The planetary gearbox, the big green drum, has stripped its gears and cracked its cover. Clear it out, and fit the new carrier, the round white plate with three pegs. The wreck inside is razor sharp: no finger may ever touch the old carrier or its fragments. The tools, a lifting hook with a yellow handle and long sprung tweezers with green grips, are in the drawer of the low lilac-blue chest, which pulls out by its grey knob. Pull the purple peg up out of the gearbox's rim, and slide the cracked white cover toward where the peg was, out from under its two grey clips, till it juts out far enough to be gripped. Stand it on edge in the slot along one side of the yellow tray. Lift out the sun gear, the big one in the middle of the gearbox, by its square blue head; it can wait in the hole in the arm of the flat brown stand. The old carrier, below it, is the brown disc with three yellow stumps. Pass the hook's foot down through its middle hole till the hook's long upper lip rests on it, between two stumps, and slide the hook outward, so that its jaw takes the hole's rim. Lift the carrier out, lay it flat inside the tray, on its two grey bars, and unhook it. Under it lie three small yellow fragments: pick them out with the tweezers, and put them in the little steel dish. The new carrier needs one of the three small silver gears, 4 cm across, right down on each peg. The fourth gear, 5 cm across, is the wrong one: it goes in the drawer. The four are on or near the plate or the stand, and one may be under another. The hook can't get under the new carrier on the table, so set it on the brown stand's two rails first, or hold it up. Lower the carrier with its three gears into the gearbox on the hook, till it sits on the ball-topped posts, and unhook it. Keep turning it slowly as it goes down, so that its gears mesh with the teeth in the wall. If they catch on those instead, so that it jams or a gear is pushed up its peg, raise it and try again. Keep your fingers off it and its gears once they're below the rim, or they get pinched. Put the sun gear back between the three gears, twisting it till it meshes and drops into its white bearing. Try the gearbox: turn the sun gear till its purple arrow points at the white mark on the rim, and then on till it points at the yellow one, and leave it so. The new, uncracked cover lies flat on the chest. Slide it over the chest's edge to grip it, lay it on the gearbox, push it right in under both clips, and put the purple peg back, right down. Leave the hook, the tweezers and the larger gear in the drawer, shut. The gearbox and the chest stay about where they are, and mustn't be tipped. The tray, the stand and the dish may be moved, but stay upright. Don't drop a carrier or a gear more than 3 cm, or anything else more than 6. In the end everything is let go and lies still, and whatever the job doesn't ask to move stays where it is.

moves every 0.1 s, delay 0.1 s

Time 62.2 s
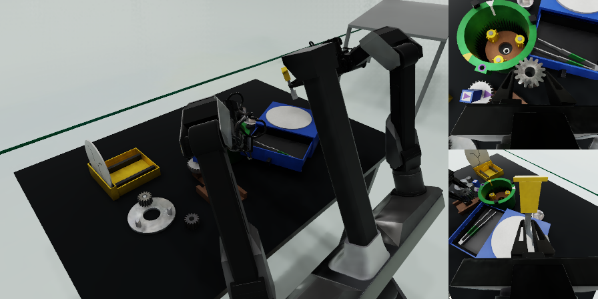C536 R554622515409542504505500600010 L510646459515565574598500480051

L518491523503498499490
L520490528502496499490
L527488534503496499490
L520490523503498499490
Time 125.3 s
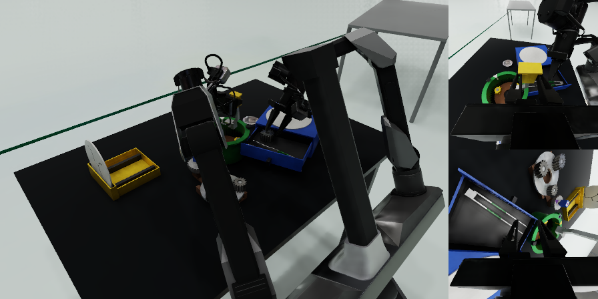C536 R534638460455583468416448483033 L505611468556528578582498442024

R510505497517491500500 L497505522496483502490
R509505498517491500500 L497506522496483502490
R508505498518491500500 L498507521496483501490
R508505497518491500500 L498507521496483501490
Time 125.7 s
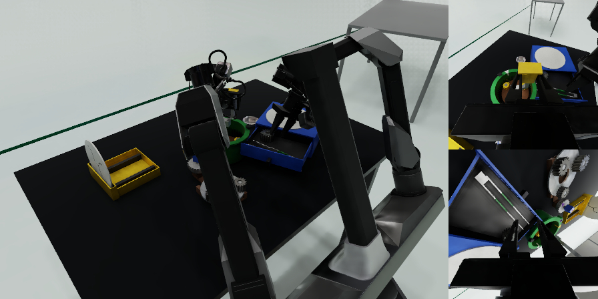C536 R538641460458590485420456459033 L502613476533534588594498466024

R508506497517491500500 L498507520497483501490
R508506498517491500500 L498507519497483501490
R507505499517490500500 L500509515496483501490
R506505498517490500500 L501510512496483501490
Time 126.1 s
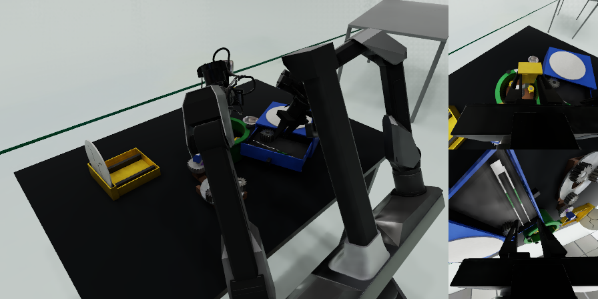C536 R541643460459591503427469439033 L500615483508539592600499492024

R505505499518491500500 L503516508497487501490
R504506498518491499500 L504521505498491501490
R503505498515493499500 L503528502498496500490
R501505497511494500500 L504530501
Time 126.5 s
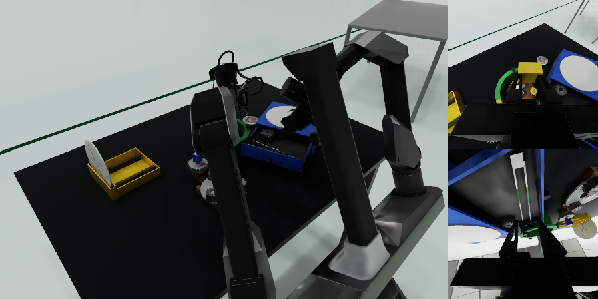C536 R542645461458588521435487425033 L500621485494541591600500506024

R501504498508495499500 L501527500
R501503498507496499500 L499523500
R500503498505497500500 L499516500
R500507498503498500500 L500513500
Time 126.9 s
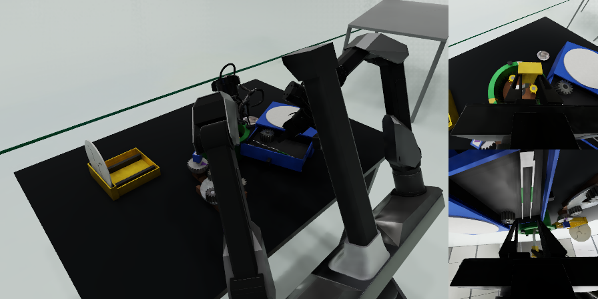C536 R543645461456586527439494421033 L501629485495542590600500505024

R500508498503499499500 L500511500
R501508499503499499500 L500512500
R500509498 L499512500
R500508499502499499500 L499512500
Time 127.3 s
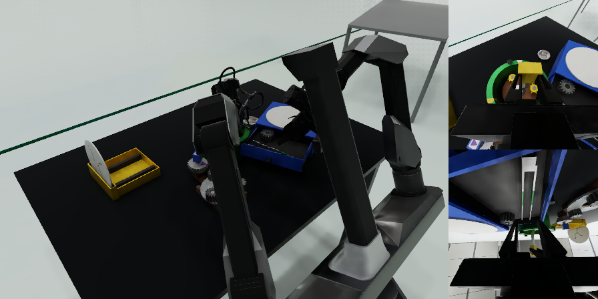C536 R543647460455585529440496420033 L501632485495542591600500506024

R500508500503499499500 L500511500
R501508500 L500510501
R501506500 L500507501
R501503500 L499504500
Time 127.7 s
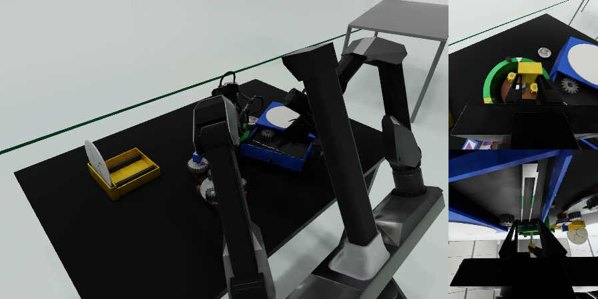C536 R543649460455584530441498419033 L501635485495542591600500506024

R500502500 L499502500
R500502500 L499502500
R500502500
hold
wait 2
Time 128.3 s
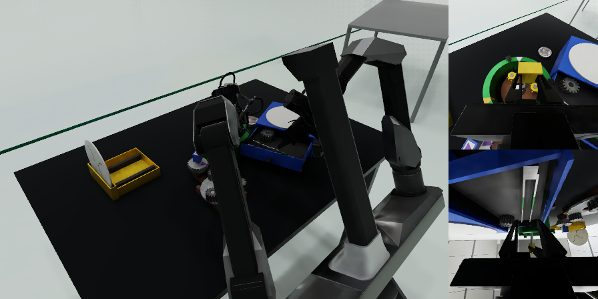C536 R543650460456584530441498419033 L500635485495542590600500506024

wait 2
L499507500504497501490
L498513501508493501490
L500519499504495501490
L503520499
L501516500
